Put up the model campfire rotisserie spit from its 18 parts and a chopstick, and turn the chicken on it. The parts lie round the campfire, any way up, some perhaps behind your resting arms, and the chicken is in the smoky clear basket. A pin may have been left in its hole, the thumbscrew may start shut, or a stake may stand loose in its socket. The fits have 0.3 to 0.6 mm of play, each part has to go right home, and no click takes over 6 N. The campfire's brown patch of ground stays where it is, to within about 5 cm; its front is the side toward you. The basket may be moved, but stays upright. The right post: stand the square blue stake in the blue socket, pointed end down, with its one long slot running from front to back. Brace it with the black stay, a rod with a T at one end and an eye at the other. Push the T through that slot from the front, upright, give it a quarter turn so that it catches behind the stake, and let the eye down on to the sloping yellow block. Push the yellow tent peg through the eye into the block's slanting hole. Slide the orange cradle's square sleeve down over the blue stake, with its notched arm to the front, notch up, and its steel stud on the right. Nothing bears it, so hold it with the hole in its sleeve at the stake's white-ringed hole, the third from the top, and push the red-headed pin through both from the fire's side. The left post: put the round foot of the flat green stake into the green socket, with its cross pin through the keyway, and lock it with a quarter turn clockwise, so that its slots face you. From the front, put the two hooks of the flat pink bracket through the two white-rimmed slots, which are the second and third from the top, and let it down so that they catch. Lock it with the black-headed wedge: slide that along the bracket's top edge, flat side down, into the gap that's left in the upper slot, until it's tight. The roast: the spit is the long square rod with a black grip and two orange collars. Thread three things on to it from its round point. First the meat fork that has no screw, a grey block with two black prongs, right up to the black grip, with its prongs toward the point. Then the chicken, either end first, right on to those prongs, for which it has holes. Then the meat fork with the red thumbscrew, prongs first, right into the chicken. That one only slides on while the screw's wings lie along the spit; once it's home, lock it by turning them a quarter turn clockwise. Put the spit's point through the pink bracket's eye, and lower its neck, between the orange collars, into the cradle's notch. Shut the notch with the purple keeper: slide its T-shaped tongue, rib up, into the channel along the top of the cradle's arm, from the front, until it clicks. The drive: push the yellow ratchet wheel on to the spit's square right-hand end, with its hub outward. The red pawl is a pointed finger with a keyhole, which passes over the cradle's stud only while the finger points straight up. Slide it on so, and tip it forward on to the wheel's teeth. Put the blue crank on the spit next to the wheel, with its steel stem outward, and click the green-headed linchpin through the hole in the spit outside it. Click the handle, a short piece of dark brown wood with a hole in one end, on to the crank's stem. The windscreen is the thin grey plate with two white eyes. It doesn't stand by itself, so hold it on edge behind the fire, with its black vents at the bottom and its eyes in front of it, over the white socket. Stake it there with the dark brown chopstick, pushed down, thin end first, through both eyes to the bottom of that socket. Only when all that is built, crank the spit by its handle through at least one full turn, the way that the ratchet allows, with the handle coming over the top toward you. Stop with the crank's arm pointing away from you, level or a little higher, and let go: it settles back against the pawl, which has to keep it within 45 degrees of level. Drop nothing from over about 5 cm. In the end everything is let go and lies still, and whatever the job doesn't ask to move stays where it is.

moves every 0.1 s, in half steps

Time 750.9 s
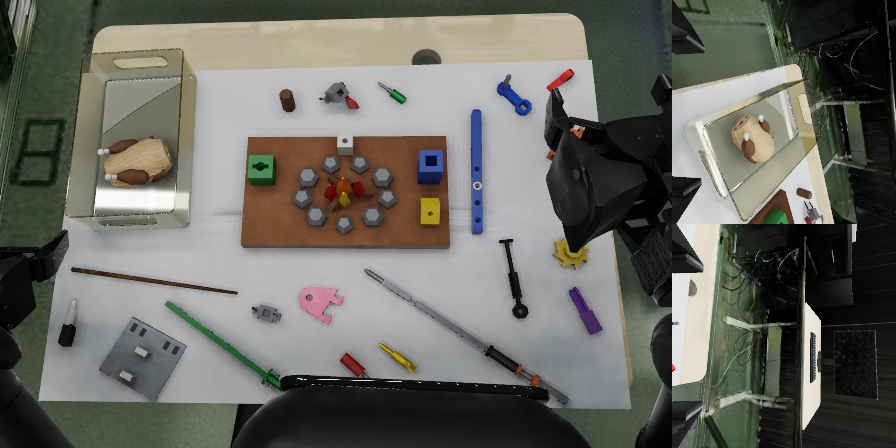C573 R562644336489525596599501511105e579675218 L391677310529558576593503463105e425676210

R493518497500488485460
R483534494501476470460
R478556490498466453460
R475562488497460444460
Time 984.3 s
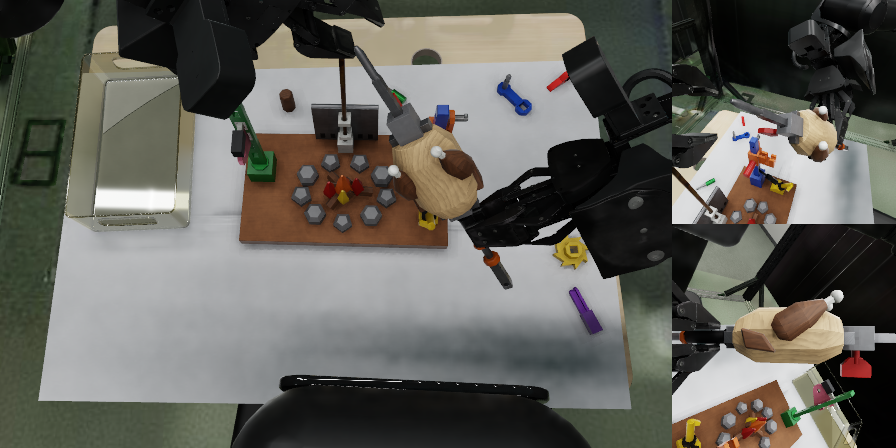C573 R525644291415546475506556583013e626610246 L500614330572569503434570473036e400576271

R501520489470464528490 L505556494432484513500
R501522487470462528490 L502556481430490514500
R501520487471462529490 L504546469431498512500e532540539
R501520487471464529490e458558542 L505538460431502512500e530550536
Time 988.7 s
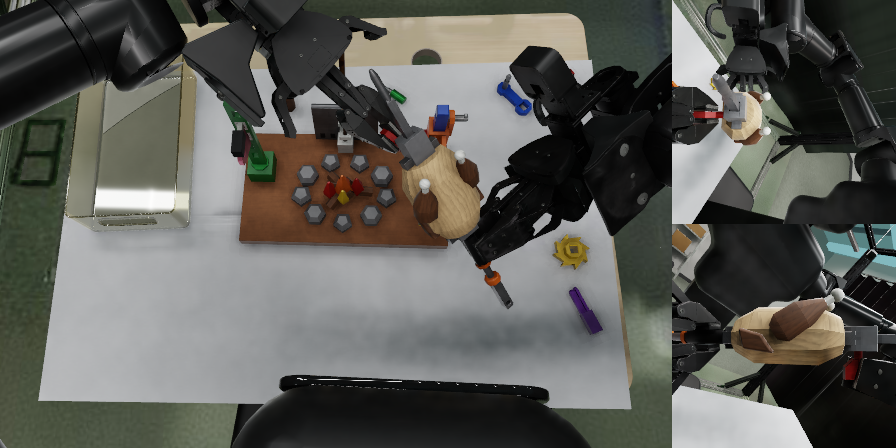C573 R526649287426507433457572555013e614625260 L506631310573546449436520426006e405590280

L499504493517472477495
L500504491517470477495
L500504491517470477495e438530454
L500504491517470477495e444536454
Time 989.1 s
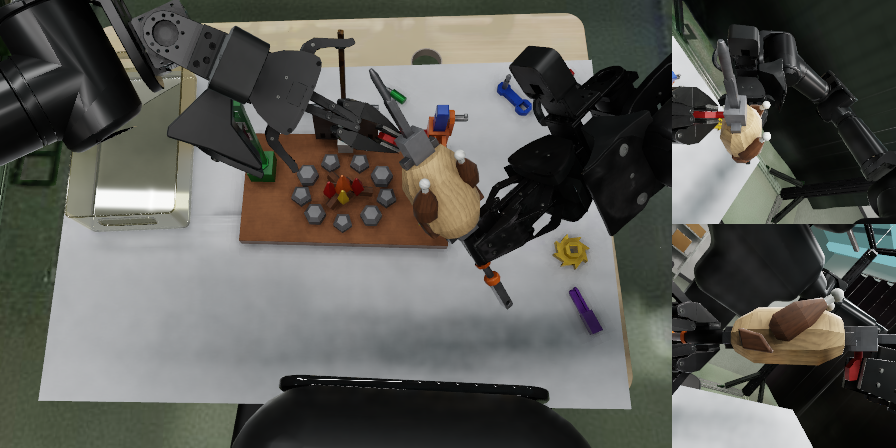C573 R526649287426507433457572555013e614625260 L506630310590536474460541418006e393595271

L500504491516472474495
L500504491516472474495
L500504491515470476495
L500504491517470477495
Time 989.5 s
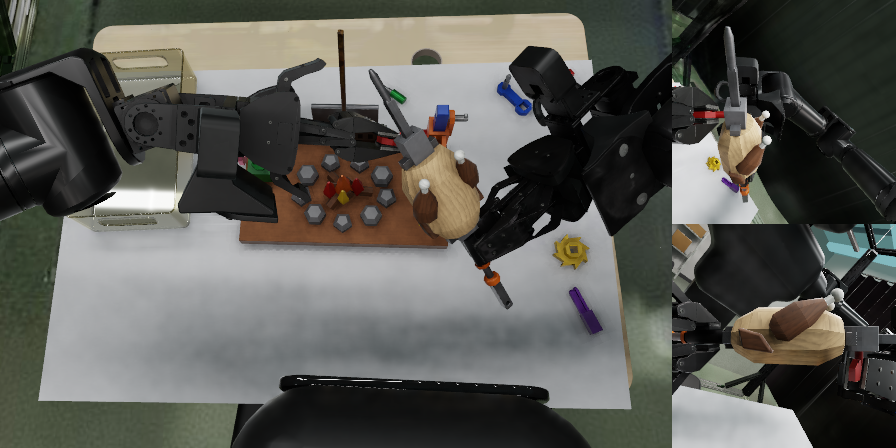C573 R526649287426507433457572555013e614625260 L506630310598520500489557419006e384601262

L500504491517470477495
L502506492515470476495
L501506494515470476495
L501506494515472476495
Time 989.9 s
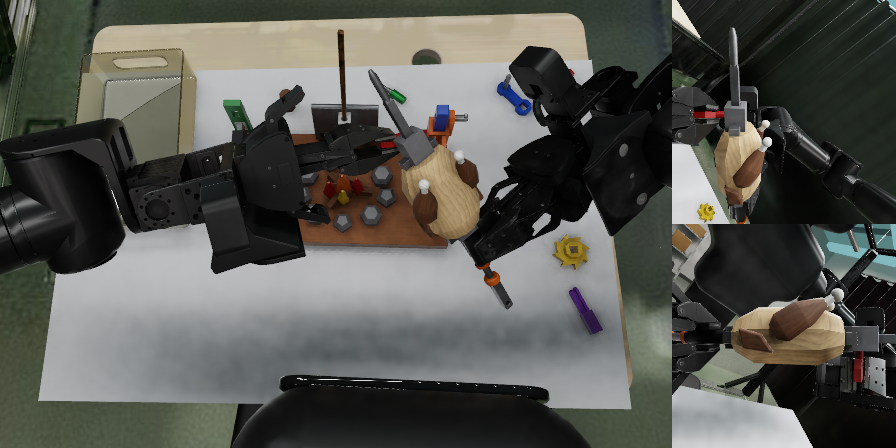C573 R526649287426507433457572555013e614625260 L506630311597500525518567428006e381606257

L501506494515470476495
L502506492515470476495e501540494
L502506492515472476495e506544501
L501504494515470476495
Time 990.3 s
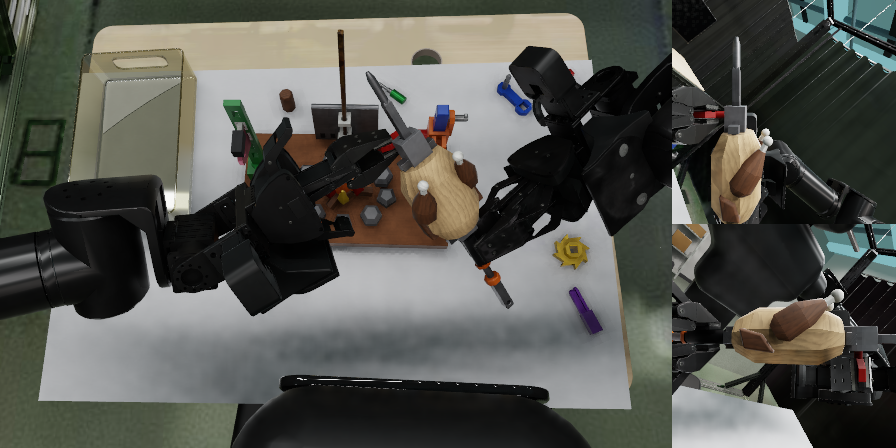C573 R526649287426507433457572555013e614625260 L505629311587479545546570445006e381613257

L503504495517470477495
L503502495508486488495
L502502496498500499494
hold
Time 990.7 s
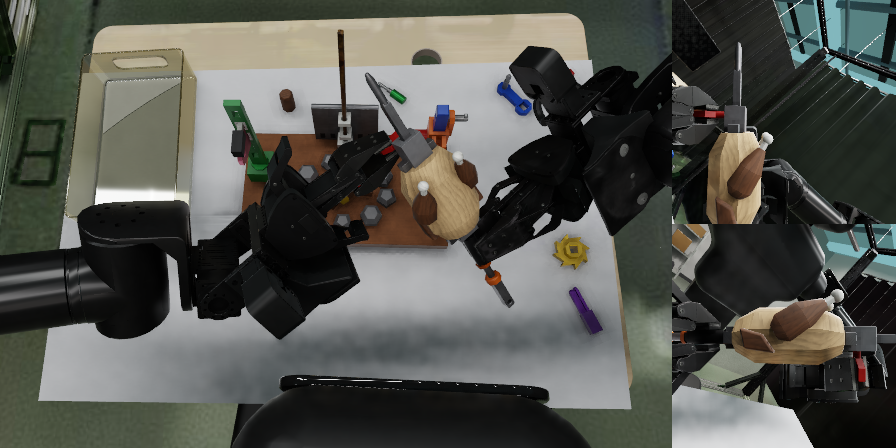C573 R526649287426507433457572555013e614625260 L505630310580470552556568453006e383617259

hold
hold
hold
L501500498500502500515
L501500498500502500515
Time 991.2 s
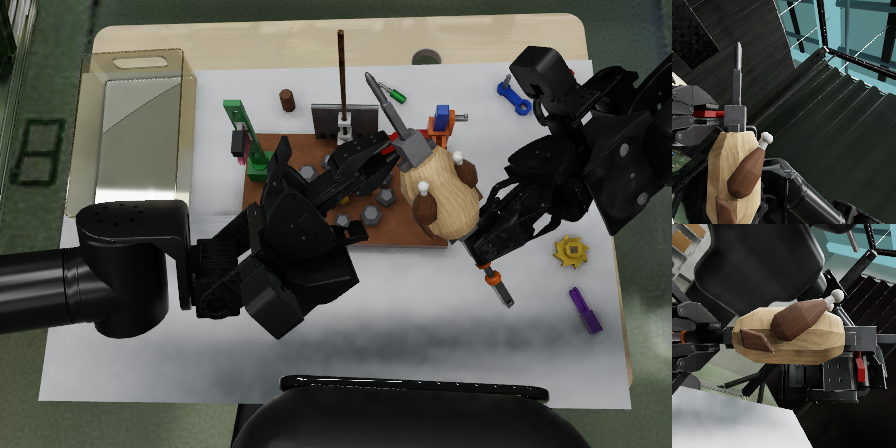C573 R526649287426506433457572555013e614625260 L505629310581470551555568452012e383616259

L502500501500500500513
hold
hold
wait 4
L485504493
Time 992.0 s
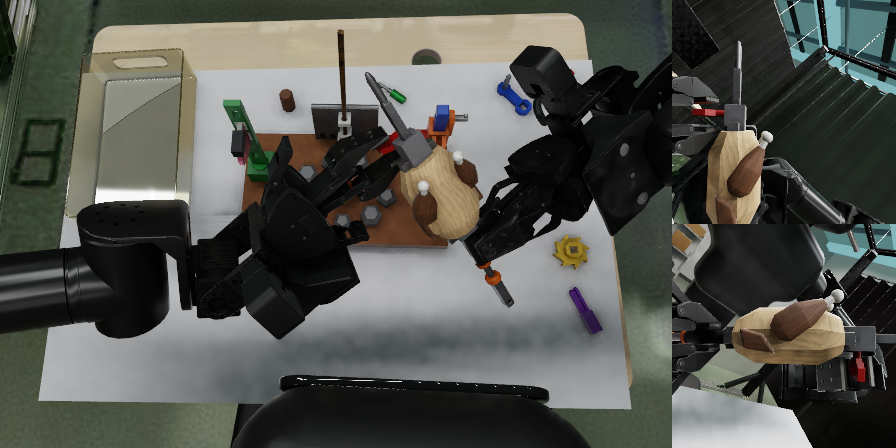C573 R526649287426507433457572555013e615624260 L505629310581470551555568453020e383616258

L472510485500498500500
R509472504500502487490 L465522486495494497500
R518444508500506471490 L465528490489492495500
R521416521503510460490 L484546521473480492500
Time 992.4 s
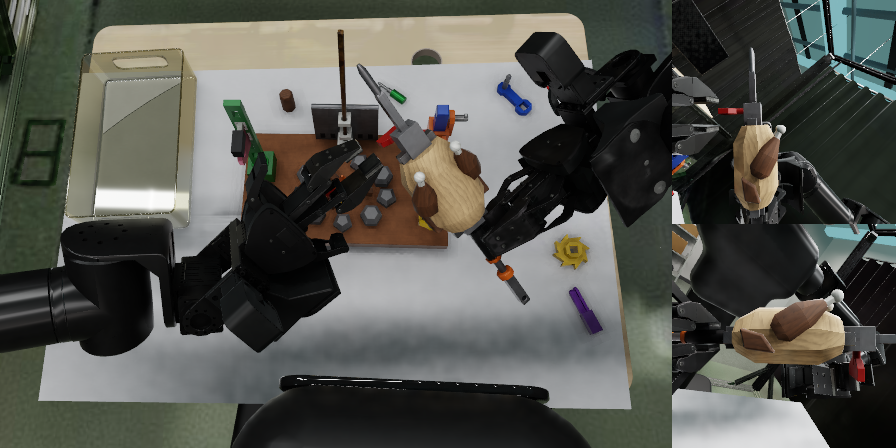C573 R528643288425516435470578554013e615618261 L499634310576471558560564452020e381618255

R521408530505512452490 L502560547458470487500
R512410532510514450490 L521578545450468488500
R500416533515514449490 L524592540449468492500
R493436530521510450490 L531606514446470497500e552568531
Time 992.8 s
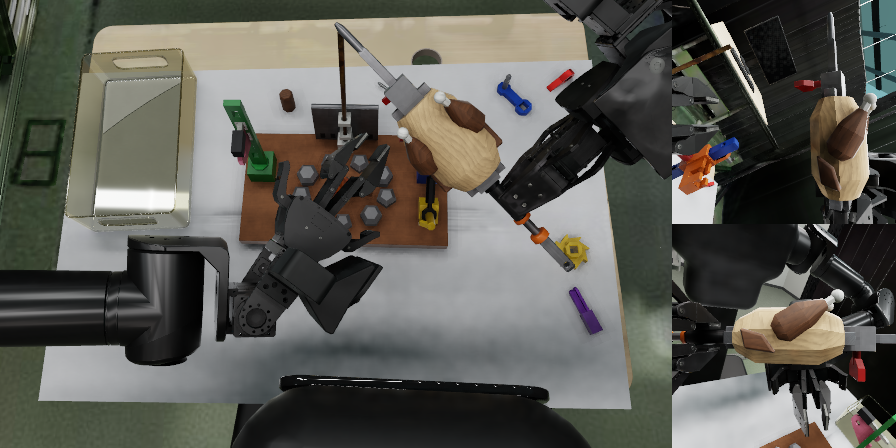C573 R531629294431547445506580560013e612602267 L502651319557492582576541451020e389625263

R487452527525506450490 L531614499446472502500e555574523
R484478526528500449490e451362521 L537608473448478502500
R489500533532496449490 L535598463452482504500
R490522535535490452490 L530578459462488507500
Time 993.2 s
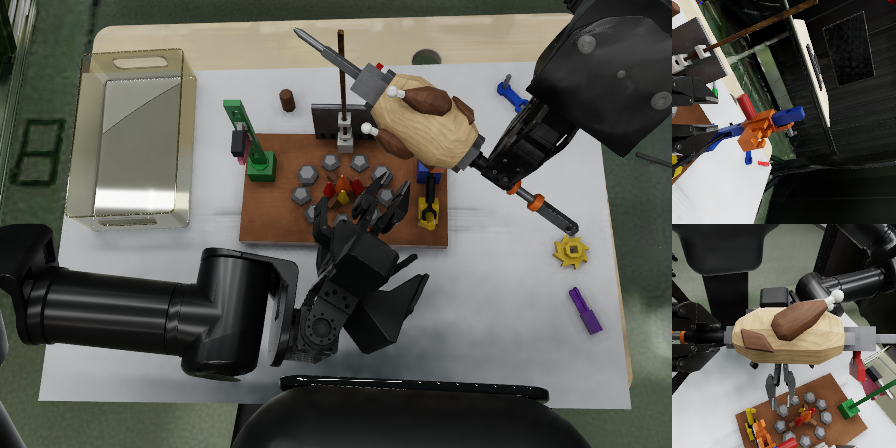C573 R528626299450575456528562573013e603583272 L507671315544522587583527451020e399636268

R491534533534484454490e434432518 L524558463471492506500e535542501
R494548537534478456490 L514530480485498504500e517530492
R493556539535474459490 L504510495
R495570540531468461490
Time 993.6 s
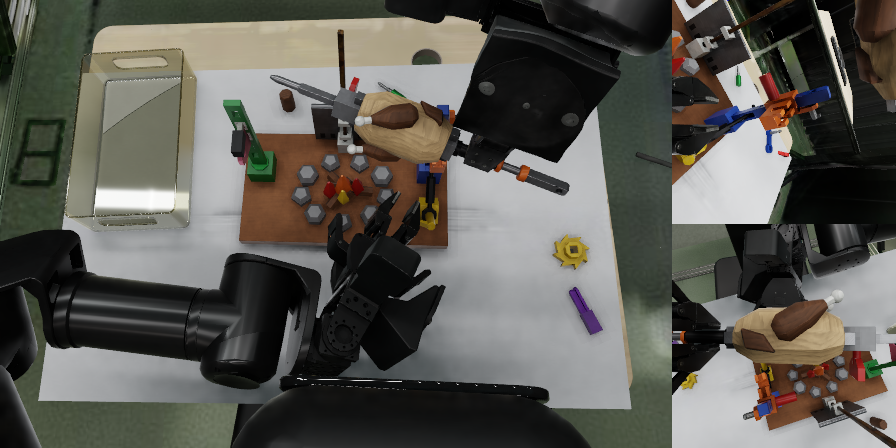C573 R526637308485596475530528591013e588572277 L511678311541534585584523450020e404642268

R494574541529464465490e433472517
R494582541526464468490e431478516
R496582547526464468490
R486566535517474477490
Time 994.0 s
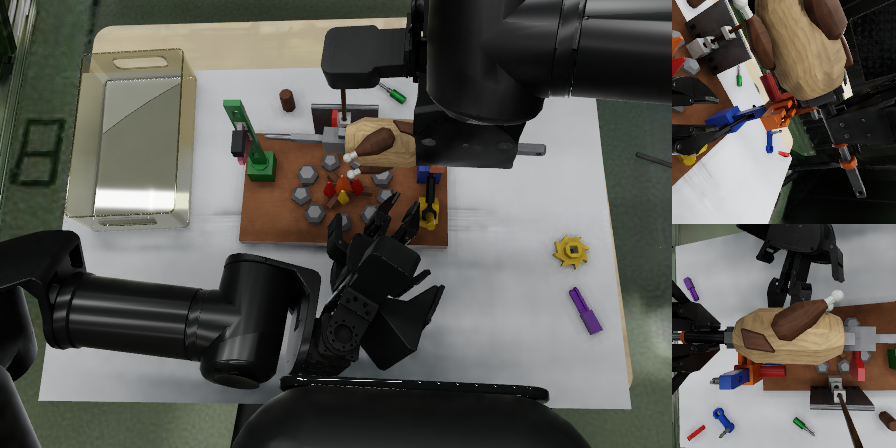C573 R524652318510599494509505599013e576570281 L511678311541534585584523450020e404642267

R476548520509484486490
R474528514505492494490
R474514508e463496505
R485506504e478492501
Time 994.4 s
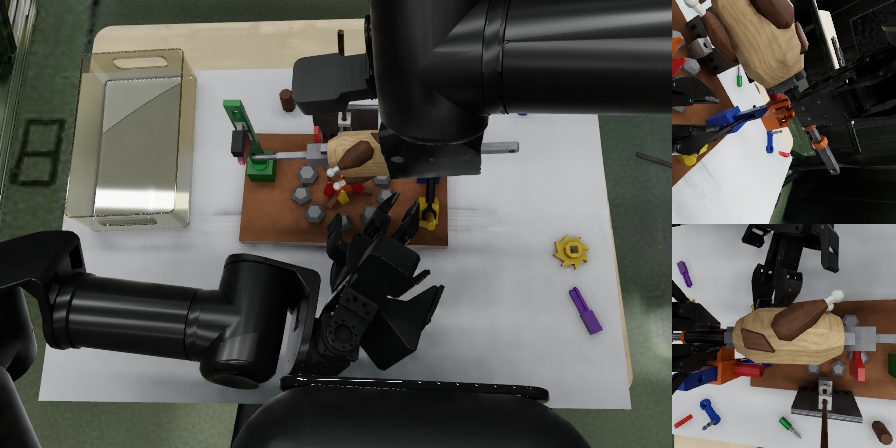C573 R519658319515599497503502600013e568571283 L510678311541534585584523450020e404642267

R497500505 Le499508493
R502498505 Le499508493
hold
hold
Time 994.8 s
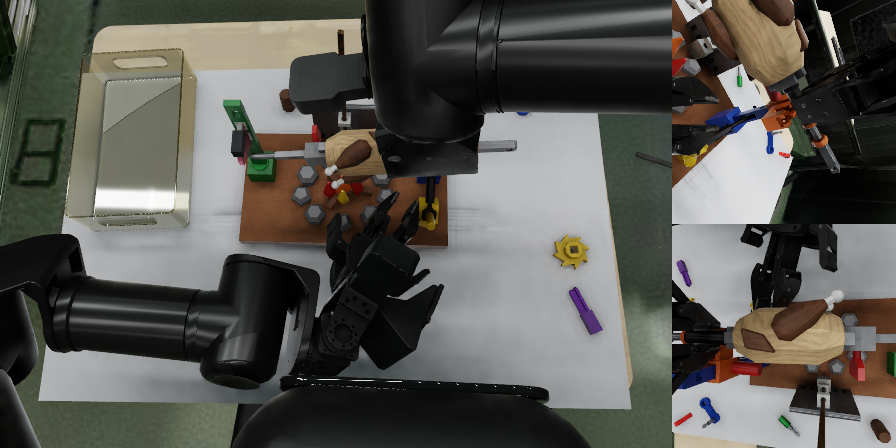C573 R519657320515599498503502600013e567571283 L510678311541534585584523451020e403643266

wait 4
R502500505501500498490
R504502511503502497490
R500502509
R498502508
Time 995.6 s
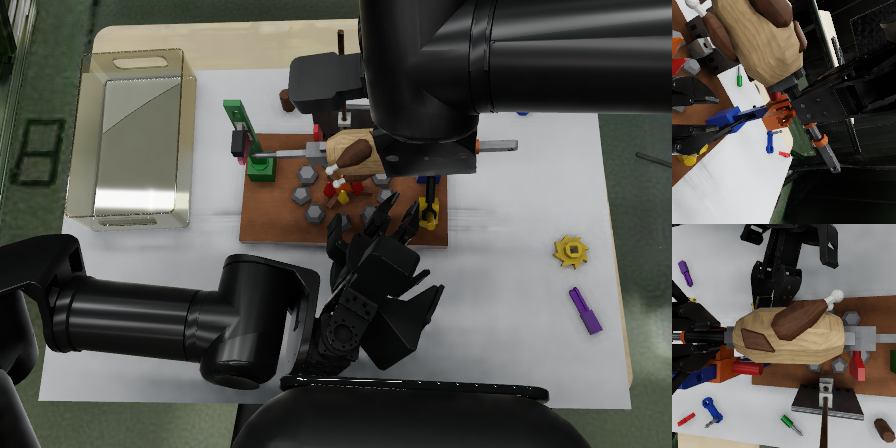C573 R519658320516599498504502600013e566571283 L510678311541534585584523450020e403643266

R498502508
R498502508e497492497
R498500508e497492497
R500498509
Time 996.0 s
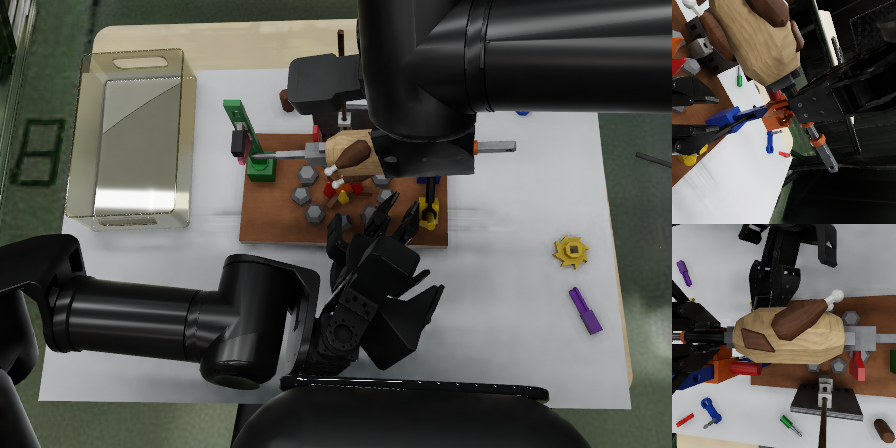C573 R519658320516599498504502600013e566570283 L510678311541534585584523450020e403643266

R500498509
R500498509
R500498509
R500498509
R500498509
R500498509
R500498509
R500498509
R500498509
R502496505511498501490 L500502504507500499500
R503496503518496499490 L500504509513500500500
R500496504524496500490 L498514508514500502500
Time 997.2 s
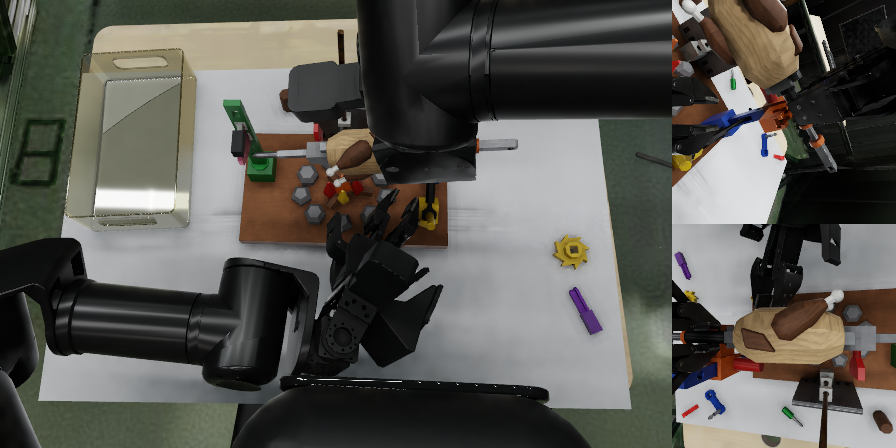C573 R519658320517598507503493600013e567570283 L510678312541528587584526452020e403644266

R497498505526496501490 L501512507515500500500
R494500504524496500490e504494495 L502510505511500501500
R494502499523496502490e499484493 L501508503
R497498501513498500490 Le502510492
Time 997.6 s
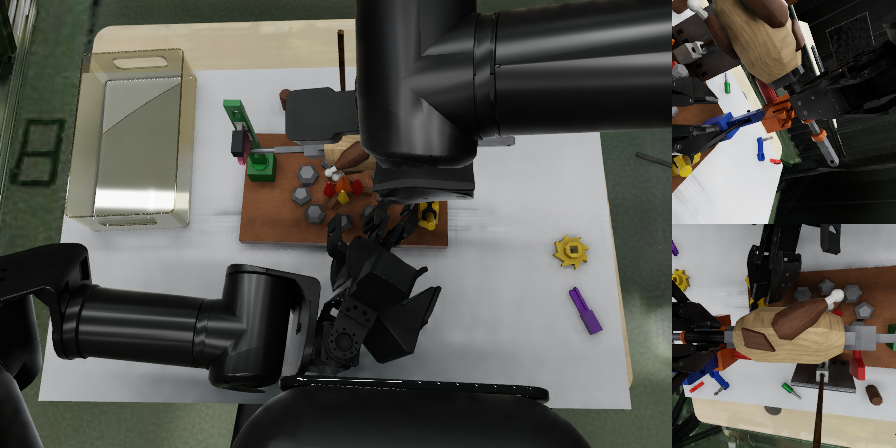C573 R519658321517596524501476597013e568570283 L510679313541523588584530454020e404645265

Le502510492
hold
hold
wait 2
R499502497499498502490
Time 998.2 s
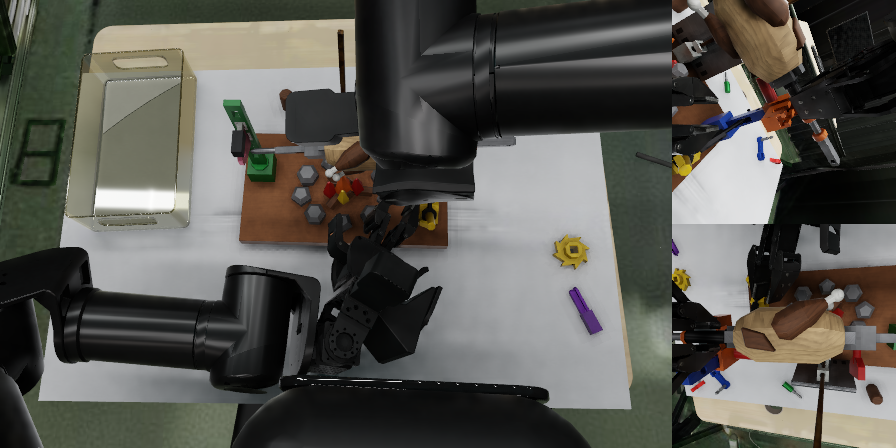C573 R518658321517596524501475597013e568569283 L510679313541523588584530454020e404646264

R499504497
R499504497
R498504499501500503490e491472487
R494504499e487468485
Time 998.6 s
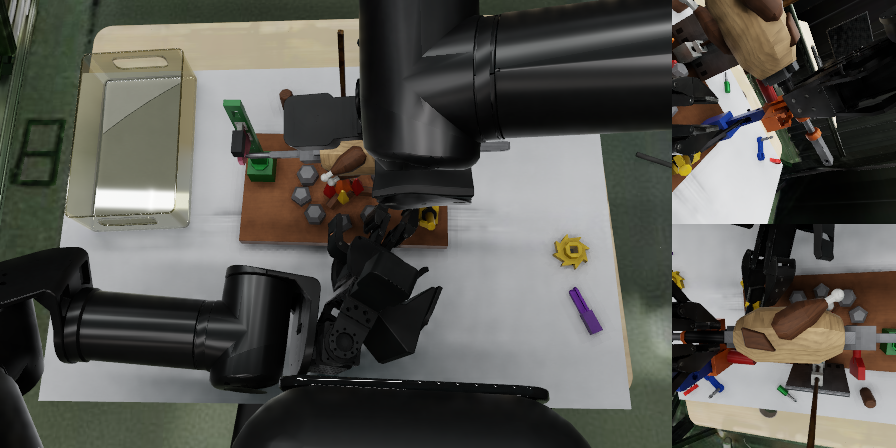C573 R517659321515596523500476597013e567568282 L510679313541523588584530454020e404646264

R497498505
R494502504
R491504500
R489506499499500502490
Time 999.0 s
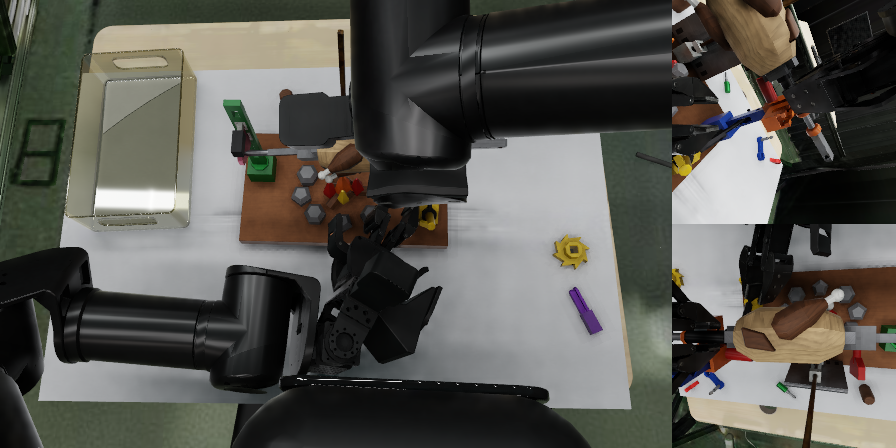C573 R516659321515596525500475597013e565566281 L510679313541523588584530454020e404646264

R489506499e491492496
R487506499500500504490e491492496
R490504502
R491504500
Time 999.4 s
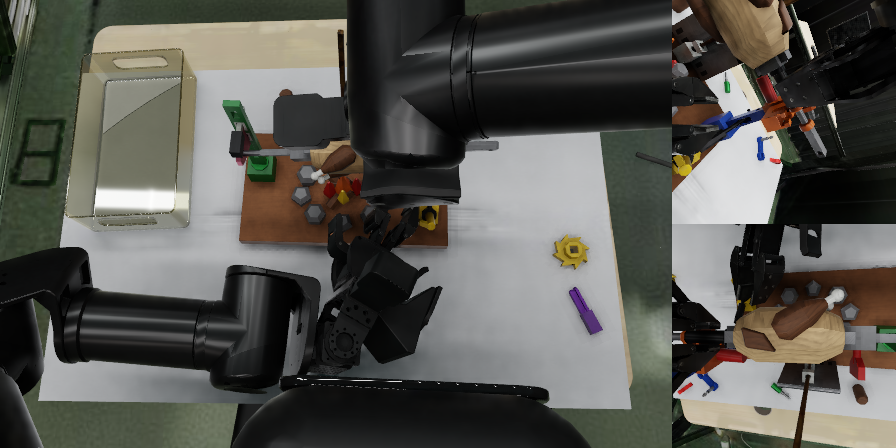C573 R514660321513596525501475597013e563565281 L510679313541523588584530454020e404646264

R489504499
R492504498
R496504500
hold
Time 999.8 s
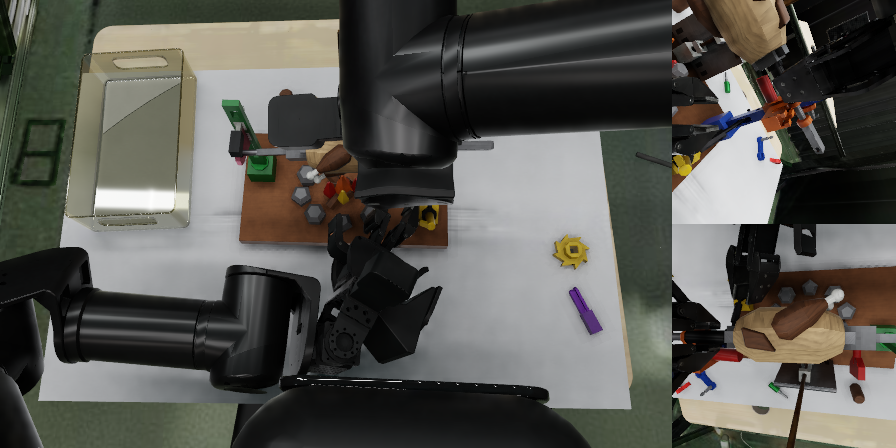C573 R513660321513596525501475597013e562565281 L510679313541523588584530454020e404646264

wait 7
R499500497
R495502497
R496504498499500502490
R498506499498500504490
R501510498499500506490
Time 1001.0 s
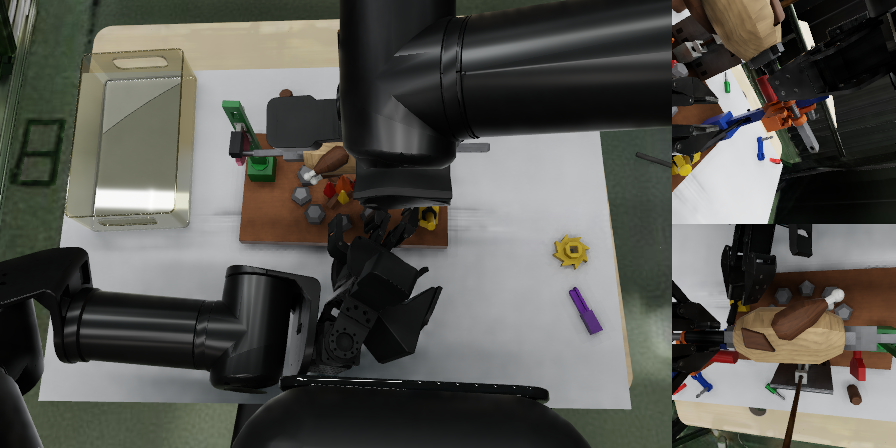C573 R512661321512596525501475597013e563566281 L510679313541523588584530454020e404646264

R501510498499500506490
R501510498499502506490
R501508498
R503506499
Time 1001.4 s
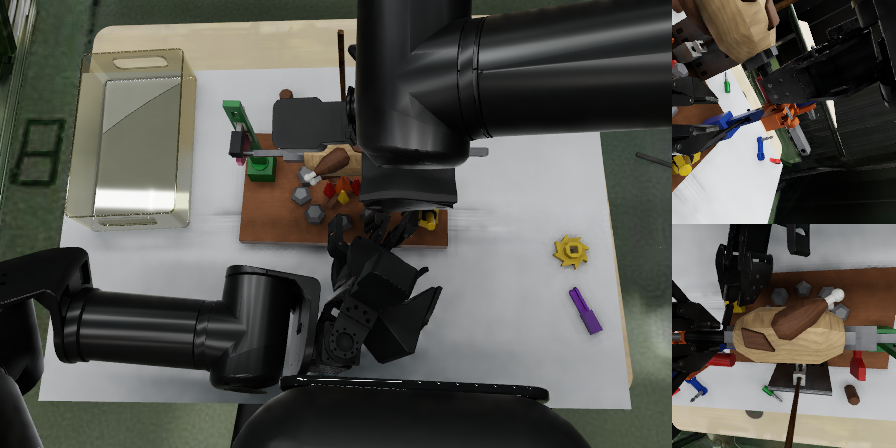C573 R512663321509597524502475597013e565568282 L510679313541523588584530454020e404646264

R503504499501500503490
hold
hold
hold
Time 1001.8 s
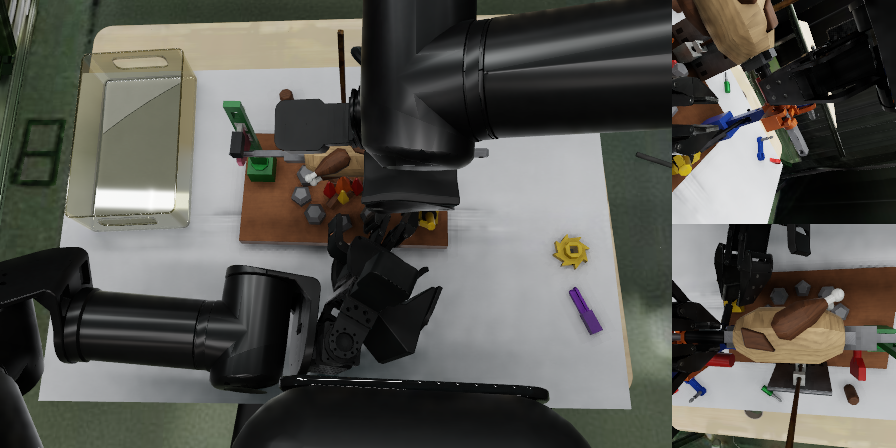C573 R512663321508597525503475597013e566568282 L510679313541523588584530454020e404646264

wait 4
R500506500498500504490
R501512498497500505490
R503512499497500505490
R502510501500500504490
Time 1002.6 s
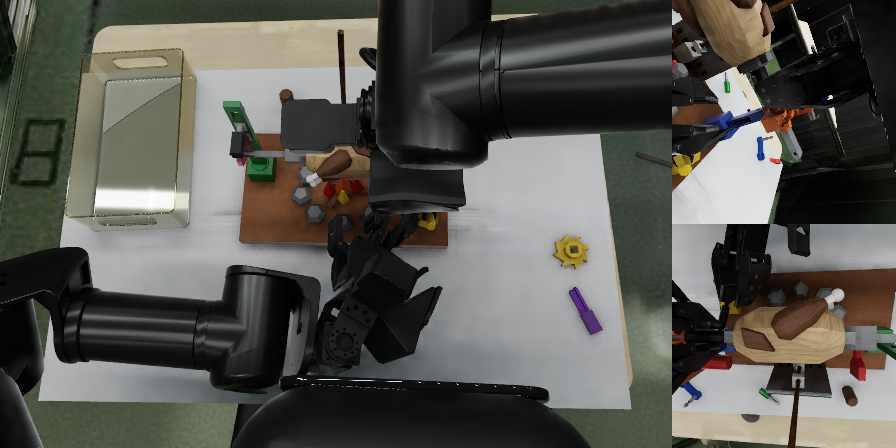C573 R513665321504597524503476597013e568569282 L510679313541523588584530454020e404646264

R500506500
hold
hold
hold
R501502498500500500519
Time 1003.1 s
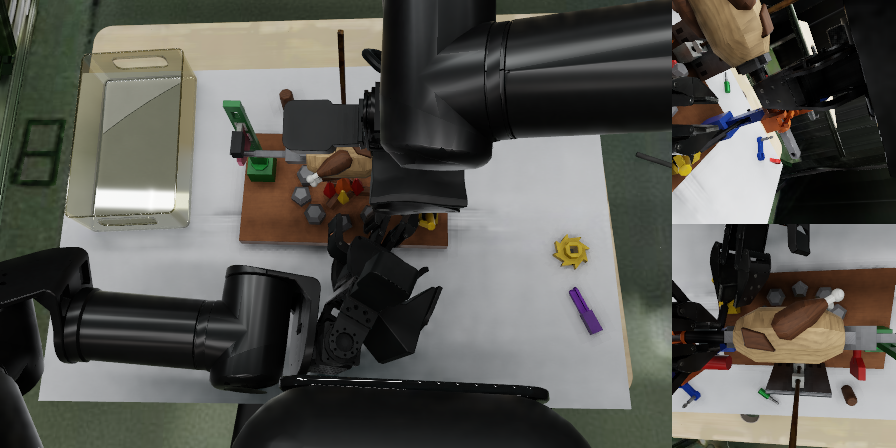C573 R512665321504597524504475597014e569570282 L510679313541523588584530454020e404646264

R501502498500500500519
R501502498498500499516
R502500501500500500505
hold
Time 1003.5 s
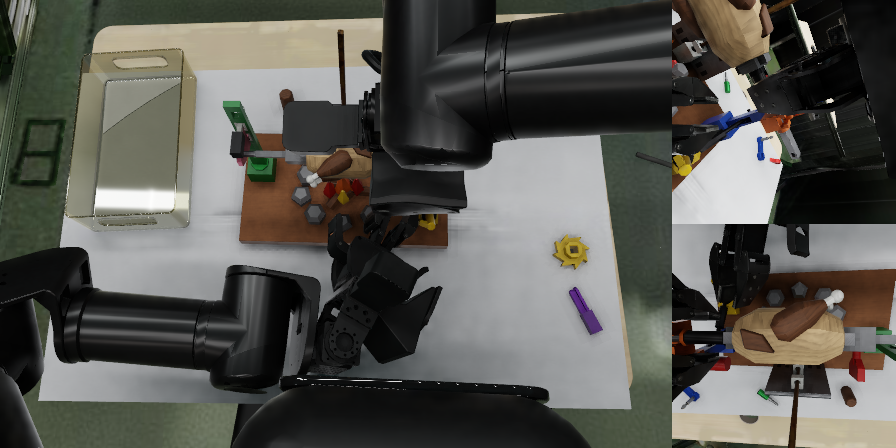C573 R512666321504597524504476597030e569569282 L510679313541523588584530454020e404646264

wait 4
R503482495
R505462489
R517446482502506501500
R531444477503510503500
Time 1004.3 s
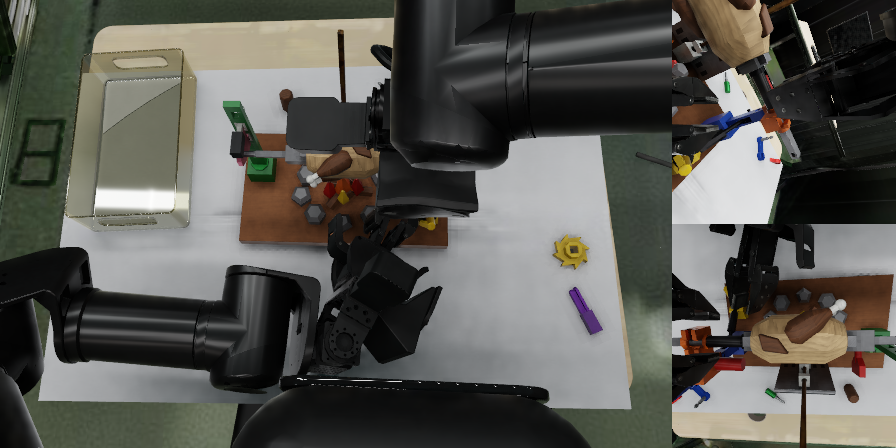C573 R515659318504597524507476597030e574566279 L510679313541523588584530454020e404646264

R569464470502520505500
R601482463501530507500
R623506453498536508500 L499466497503504499500
R626518451498540508500 L496430494504508500500
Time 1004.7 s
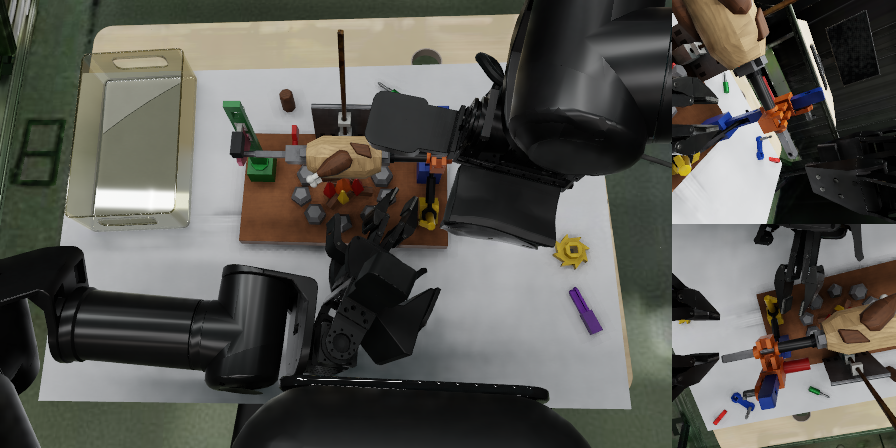C573 R535657310504597524529476593030e592566271 L510676313542523588583530453020e402644264

R622534442496542509500 L487392490506512501500
R616544439496542509500 L477380483506516501500e444446487
R607556431491544509500 L445392486504514502500e419438456
R599564425489548510500 L416410492501510503500
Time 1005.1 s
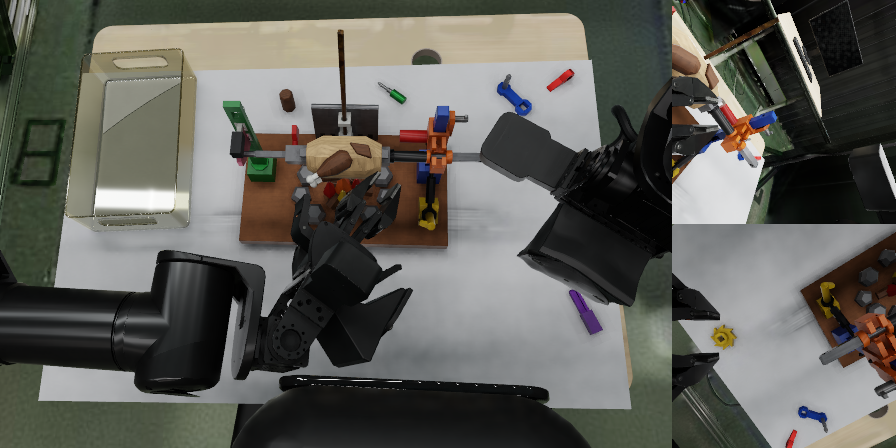C573 R558667297505598519557482580030e614575257 L501656310550523584577533445020e389632259

R584576418487550509500e588588420 L392452505502502501500
R573584413487550509500e577598414 L381484513500494500500
R553596410482548511500 L381534513496486500500
R540598413479548512500 L389554515497482497500
